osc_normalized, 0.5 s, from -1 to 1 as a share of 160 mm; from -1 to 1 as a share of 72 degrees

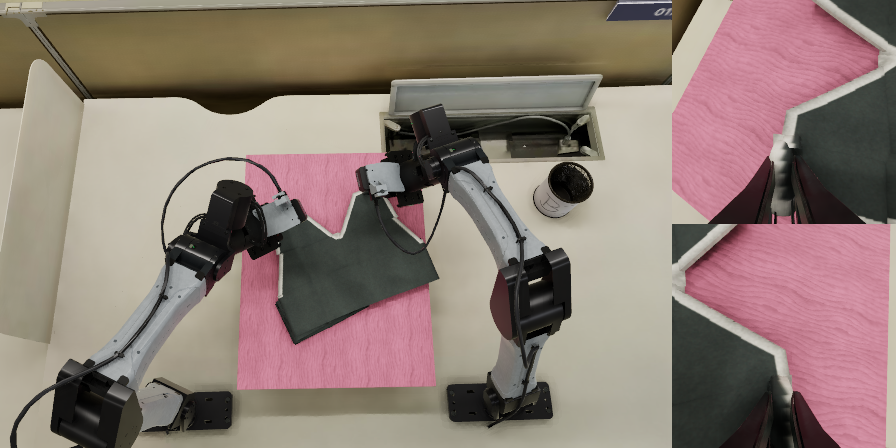R 400 -76 148, 6 65 -75, 95 20 25, 11. L 343 105 168, 50 -48 -73, -85 -43 -30, 11. Camera 9 8 1126, 31 -1 -95, -3 -100 0

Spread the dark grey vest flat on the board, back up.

[-0.020, -0.010, 0.245, 0.008, -0.122, -0.015, 1.00, 0.006, -0.005, 0.222, 0.036, -0.120, -0.035, 1.00]
